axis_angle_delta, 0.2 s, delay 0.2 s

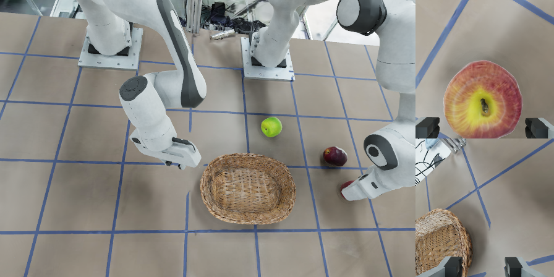R 605 -48 170, 35 33 -88, -33 -83 -44, 38. L 633 622 67, -3 0 -100, 52 -85 -1, 78. Camera 809 -25 847, -40 11 -91, 0 99 12

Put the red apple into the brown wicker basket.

right position: -0.7 -0.6 0.0; rotation: -0.26 0.57 0.78 1.9; gripper: 4.0
left position: 1.8 1.0 -1.0; rotation: -0.09 -0.91 -0.40 1.4; gripper: 7.8
